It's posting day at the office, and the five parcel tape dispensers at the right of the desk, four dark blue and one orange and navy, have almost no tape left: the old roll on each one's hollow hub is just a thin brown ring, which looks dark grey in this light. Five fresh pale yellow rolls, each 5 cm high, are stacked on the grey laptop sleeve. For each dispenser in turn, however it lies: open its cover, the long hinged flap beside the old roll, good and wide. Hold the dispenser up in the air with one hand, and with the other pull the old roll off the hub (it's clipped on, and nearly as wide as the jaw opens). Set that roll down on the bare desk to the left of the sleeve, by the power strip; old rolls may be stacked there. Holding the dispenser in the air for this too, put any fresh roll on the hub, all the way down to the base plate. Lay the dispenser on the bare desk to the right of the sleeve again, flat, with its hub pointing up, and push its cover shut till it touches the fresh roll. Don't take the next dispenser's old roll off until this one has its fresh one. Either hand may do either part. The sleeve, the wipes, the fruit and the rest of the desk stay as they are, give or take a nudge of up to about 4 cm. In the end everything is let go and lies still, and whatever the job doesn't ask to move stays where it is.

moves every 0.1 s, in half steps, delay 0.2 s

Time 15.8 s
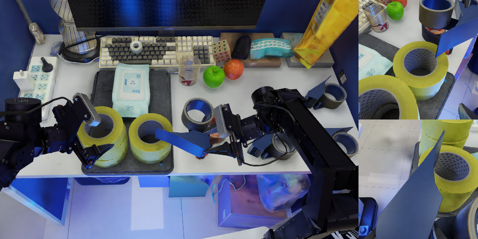C559 R523670329413547483479498598041 L468654333570557544551503414088

R437474469504470509490 L547486510491538513500
R446476473505476507490 L537494499492532511500
R455478479503480507490 L529496496492526509500
R474480489502490509490 L518496491493516503500
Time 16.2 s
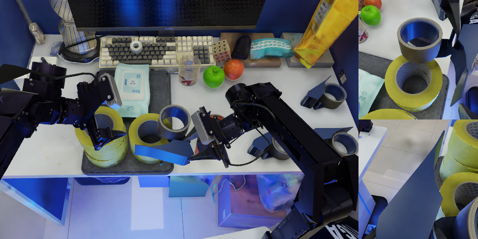C559 R512668323418547467461497592041 L476652338572565525531503405088

R477482491500492508490 L512498490494512501500
R476480489502490509490 L512494492496512501500
R474480489502490509490 L516496493496514501500
R478480489502492509490 L514496491496512501500
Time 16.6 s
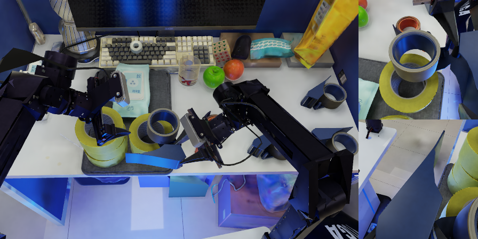C559 R508668320421548461454497589041 L479651339571568518523502403088

R479480494502492509490 L512496490496510499500
R484482497500496508490 L508496489496506499500
R485482495500496510490 L508496491496506499500
R483482494500494510490 L509496494496508499500
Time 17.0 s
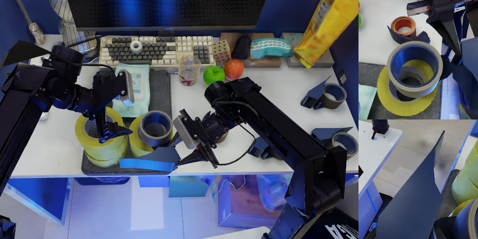C559 R505667319424548457449497586041 L480651339571569514518502402088

R479480492500494510490 L509496494496508499500
R485480495502496511490 L506498491496506499500
R490480498502500509490 L504496489
R494480501500500508490 L504496491
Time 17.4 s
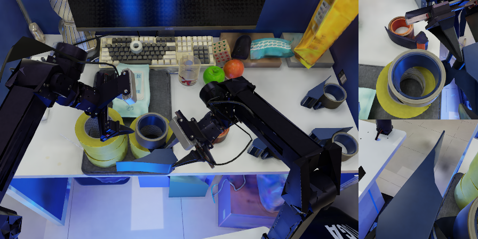C559 R503667318425548454447497584041 L481651339570570512515501401088

R494482501500500508490 L504496491
R492482500500500510490 L504496493
R492482500500500510490 L504496493
R492482498500500510490 L501496494
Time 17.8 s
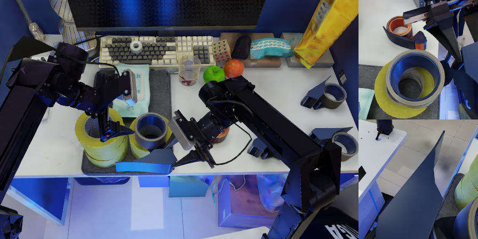C559 R503667318425548454446497584041 L482651338571570511515500401088

R494486499500500508490
R496490499
R498494500
R500496500
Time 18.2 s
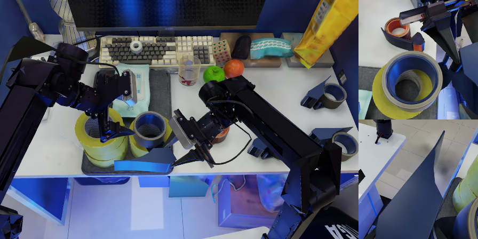C559 R503666318424546454447496584041 L482651338571569510514500401088

hold
hold
hold
hold
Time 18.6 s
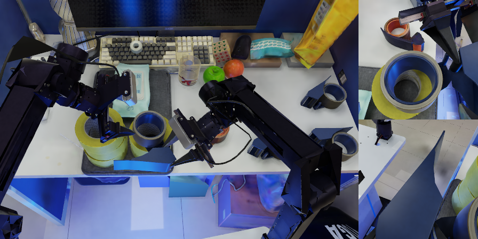C559 R502665318423545454446495584041 L482651338571569510514500401088

hold
L511522504500502498500
L523544507
L534558511503502496500
L538558514505502495500
L532548515505500497500
L526542513
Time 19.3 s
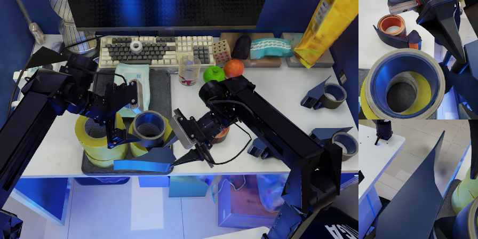C559 R502665318423545454446495584041 L487662338572569508512499401088

L523536507
L523534507
L523528507
L523528507
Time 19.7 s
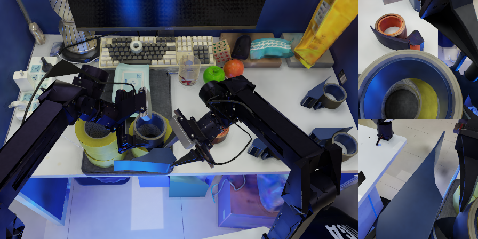C559 R503665317424545454446496584041 L491668339573567509512500401088

L516522503
L508514502
L504510501498500502460
L502510500498500502460
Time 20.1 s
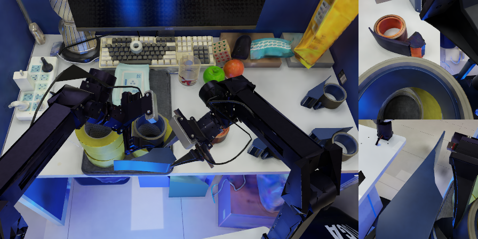C559 R503665318424545454446495584041 L494670340574567509512501401088

L502510500498500502460
L502510500498500502460
L502510500498500502460
L502506498
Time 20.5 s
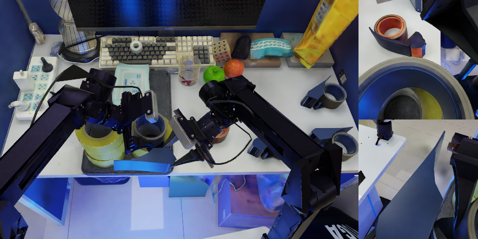C559 R503665318424545454446496584041 L494670340574567509512501401086

L500502498
L500496498
L500490498
L500482498502500502490
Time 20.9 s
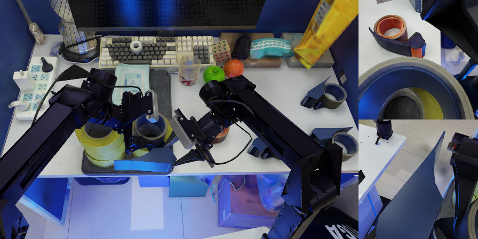C559 R503665318424546454447496584041 L494670340573567509512501401086

L502478498
L506470499
R502504498 L508464500502500498490
R502508498 L511456498504500499490
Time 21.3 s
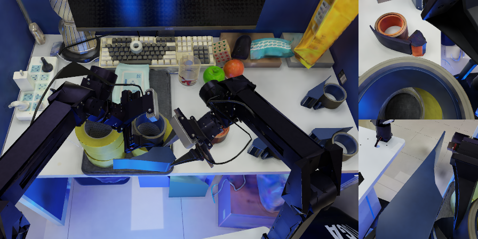C559 R502664318422544454447494584041 L493669340571570509512501401086

R504510499499500494490 L513450498505502497490
R504514499498500491490 L515442499506504493490
R507518497498500489490 L519434498506504489490
R509520498498500487490 L523424497509504487490
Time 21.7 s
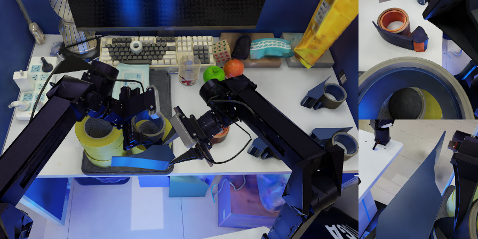C559 R501662318421541455447490584041 L492666340566574510513502401086

R509522496496500487490 L527414495509506486490
R511526496495500485490 L530408494509508484490
R509520496495500487490 L526412495509506486490
R498492498 L502466502
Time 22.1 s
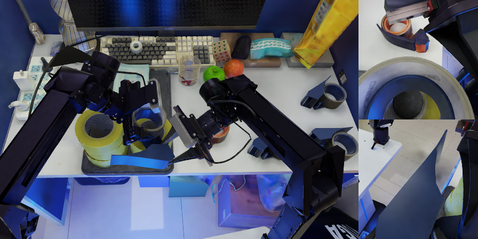C559 R503666318424547455446493584041 L496654340570571511511505401086

R496490499 L494492501
R496490499499502506490 L495494503
R496490499 L495492505
R498492500 L494492507
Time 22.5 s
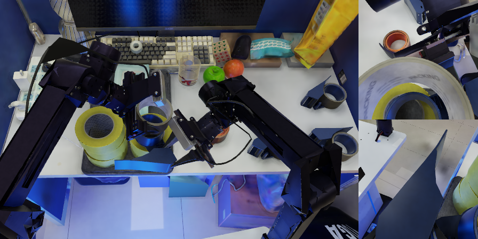C559 R503666318424547454446495584041 L496651339570571510511504401086

R498496500 L496492507
L497492505
L497494504
L497496504
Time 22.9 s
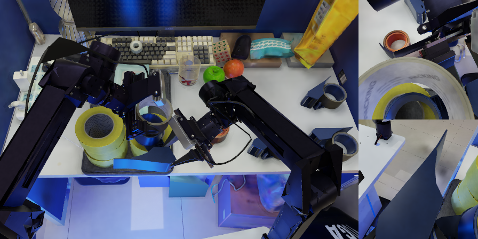C559 R502665318423545454447495584041 L496650340570571511511505401086

L500496502
hold
hold
hold
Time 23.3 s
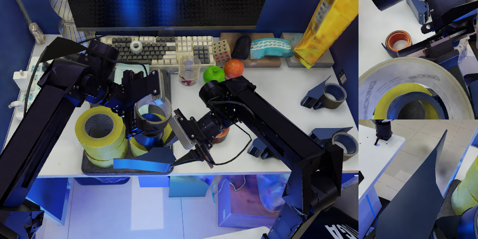C559 R502665318423545455447495585041 L496650340570570512511505401086

hold
L484504517500492498490
L469510532500486498490
R497496505500500498490 L454514548500478498490
R494494511499502496490 L450516553500476498490
R491494513497504495490 L448512555501474496490
R490498510495504493490 L446510554503474496490
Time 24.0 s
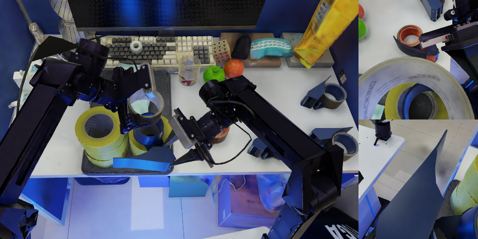C559 R502664319423545455447494585041 L488652348569570520523505403086

R489496512497504493490 L445508552503474496490
R489496514499504494490 L445506552503474496490
R491500514499504494490 L445506552501474496490
R491500516500502492490 L443506552501474496490
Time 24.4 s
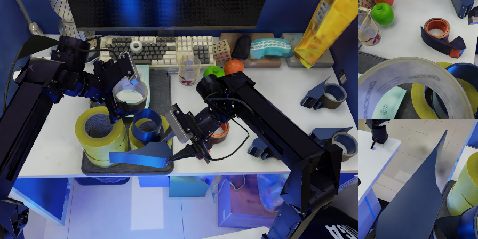C559 R500662320422545456450497586041 L478654358566568532539506408086

R496504511499502494490 L443512552501474496490
R501508504499500494490 L443518552501474496490
R502510502 L443522552499474496490
R502510502 L443522552499474496490
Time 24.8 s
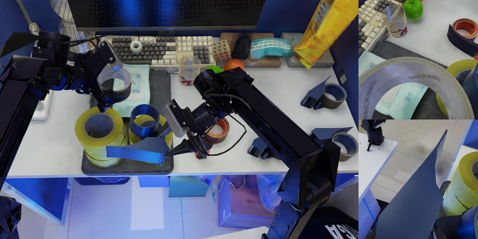C559 R498661322422546457451499587041 L467654367561565544554506416086

R502508502 L443526552498474498490
R502508502 L443528552500474498490
R502506502 L445532550500474498490
R502504500 L445534550501476496490
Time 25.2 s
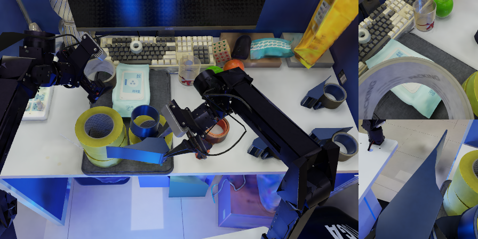C559 R498661322423546457451499587041 L456658376554564554567505426086

L447540550501476496490
L447546550500478498490
L451548549500478498490
L454550548500478498490
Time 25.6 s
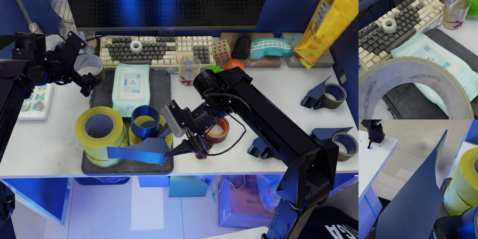C559 R499662322423547457451500587041 L445663384547563562578504437086

L456552546500480498490
L456554546500480498490
L458558545500482498490
L458558545502482498490
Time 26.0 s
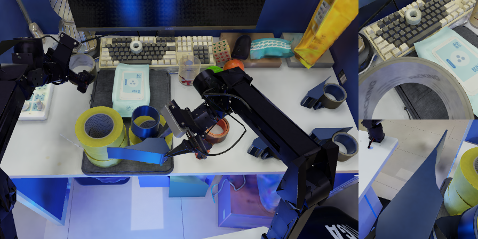C559 R499662322423547457451500587041 L438673392540563567585502447086

L463558543502484498490
L465558544502484498490
L467560542502484498490
L467560540502484498490
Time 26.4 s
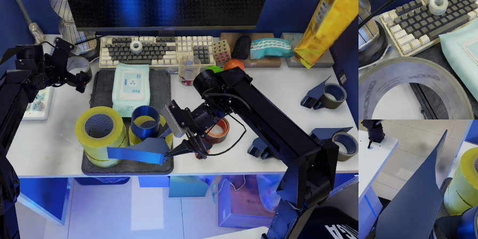C559 R499662322423547457451500587041 L431684400533562571590501456086

L469562541502484498490
L469562541502486498490
L470562539502486498490
L470564537502486500490
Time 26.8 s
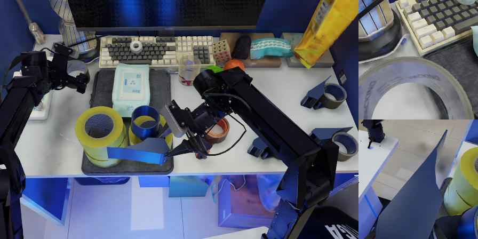C559 R499662322423547457451500587041 L426696406528562574594500465086

L476562530502488500490
L483562521502492500490
L491548513
L494534507
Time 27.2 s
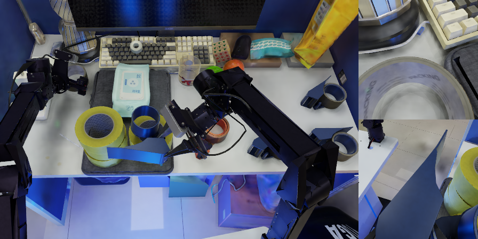C559 R499662322423547457451500587041 L421708411523562575596499471086

L497516505
L497512504
L498512502500498500514
L498512500
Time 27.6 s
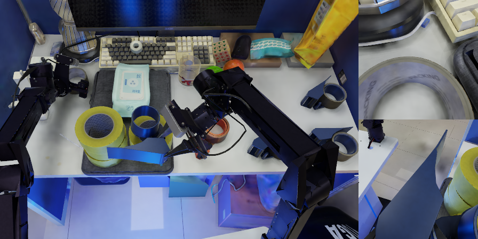C559 R499662322423547457451500587041 L421710412523561576596500471086

L498512500
L498510500
L498506500
L498506500
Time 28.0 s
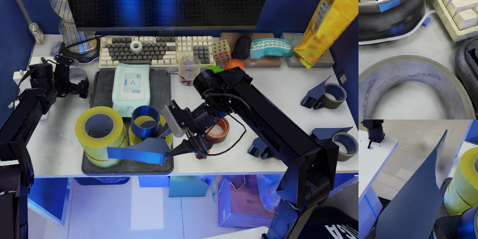C559 R499662322423547457451500587041 L421711412522560577596500472087

L495486487
L491468474
L493446466
L490422469
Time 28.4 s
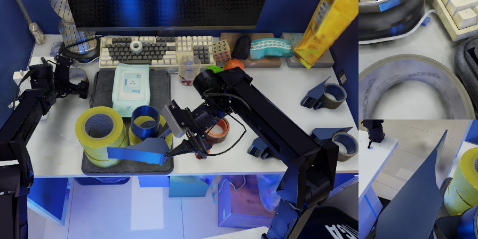C559 R499662322423547457451500587041 L421711410522562576596500472087

L499416467502504502500
L508424459500506502500
L518436451496508501500
L525440448496510501500
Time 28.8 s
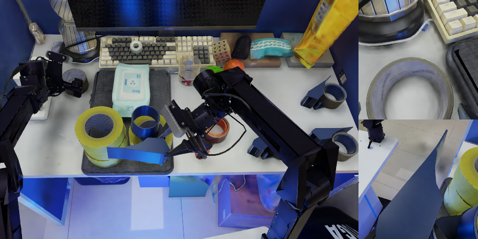C559 R499662322423547457451500587041 L419698404521562575596500473087

L531440447496510501460
L533442446496512501460
L532444443494512501472
L532446443493512503491
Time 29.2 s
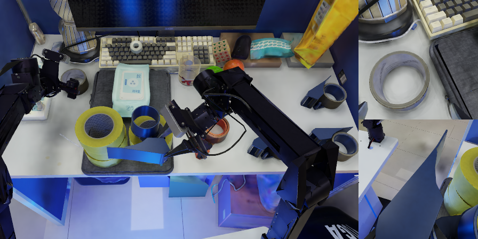C559 R499662322423547457451500587041 L423689394523565572595500469055

L532448441493510503500
L535452440494510501500
L535454438493510503500
L533456437493510503500
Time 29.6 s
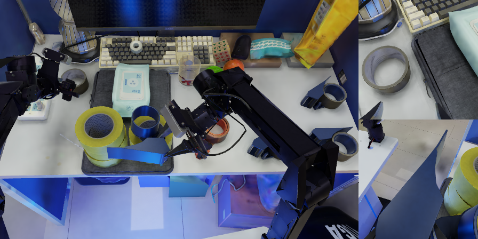C559 R499662322423547457451500587041 L428680384526568568593500464047

L535458438493512503500
L533460437493510503500
L533464435493510503500
L536466434493510503500
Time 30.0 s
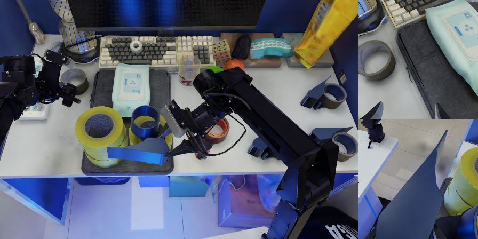C559 R499662322423547457451500587041 L433672373529571564591500459047

L534468433493510503500
L534470433491510502500
L534470431491510504500
L532474435491510504500
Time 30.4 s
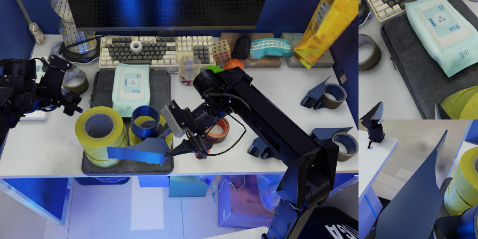C559 R499662322423547457451500587041 L439666362531574560589500454047

L522484453493508503500
L518488463496506501500
L516490462496506501500
L518486463496506501500
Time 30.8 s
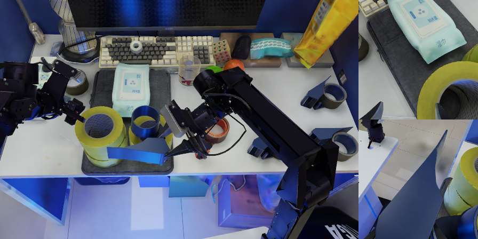C559 R499662322423547457451500587041 L444662353532577555587499451047

L515486468496506501500
L511492476
L510492480
L510490482500504500500
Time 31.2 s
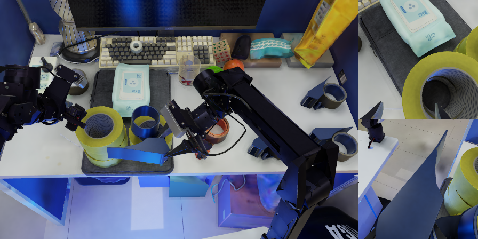C559 R499662322423547457451500587041 L446660348533578553586499448047

L508492479498504502500
L508494479
L510492480
L507492485498504500500
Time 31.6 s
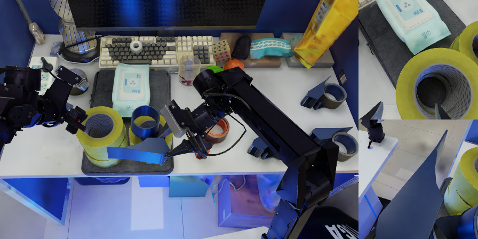C559 R499662322423547457451500587041 L447659345533579552585499447047

L504498491
L504498493
L503498495
L503498495
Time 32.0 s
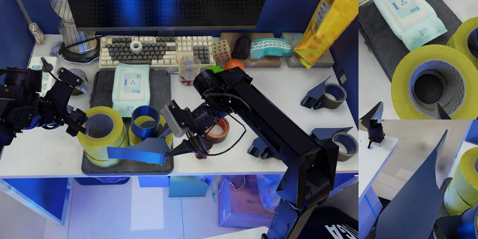C559 R499662322423547457451500587041 L448658344533579551585499447047

L503498495
L503496496
L502496498
L502496498
hold
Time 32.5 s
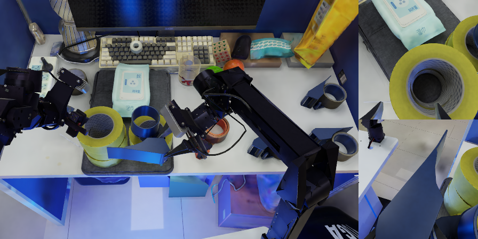C559 R499662322423547457451500587041 L448658344534579550584499446047

hold
L499518516
L500538533
L500552543
L500552539
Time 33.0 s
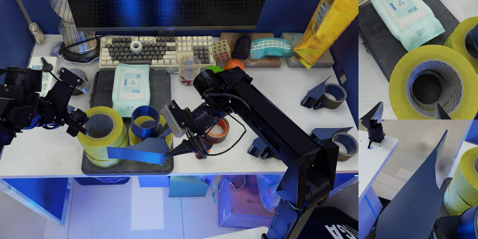C559 R499662322423547457451500587041 L448660346534579551584498446047

L500536531
L502532521
L503530515
L504530513
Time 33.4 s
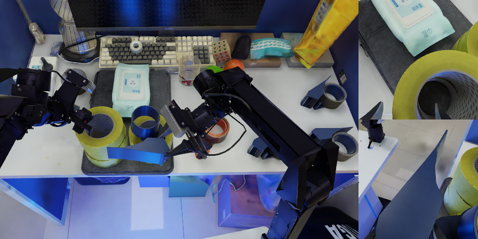C559 R499662322423547457451500587041 L448668351534579550584498446047

L502520511
L503518507
L503518507
L503520507
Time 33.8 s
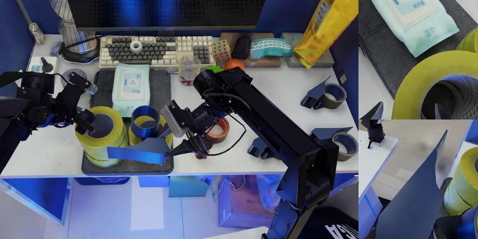C559 R499662322423547457451500587041 L449672352534579551584499446047

L503520507
L503522505
L503516505500498500460
L501510504500498500460
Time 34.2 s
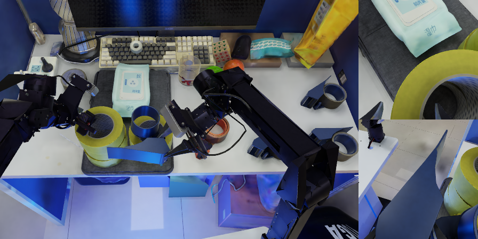C559 R499662322423547457451500587041 L449675353534579551584499446047

L501506504500498500468
L500506502500498500473
L500506502500500500473
L499506504500500500473
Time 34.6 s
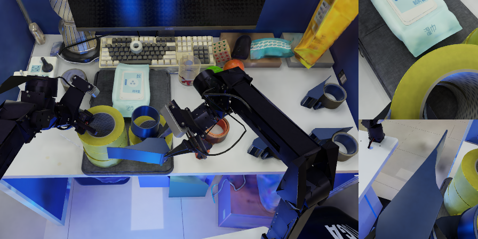C559 R499662322423547457451500587041 L449675353534579551584498446028

L501504504
L502504502
L500504502
L500504502
L500504502
L500504502
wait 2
L500480502
L500456502
L498422498
L501390496502500500490
L504370491
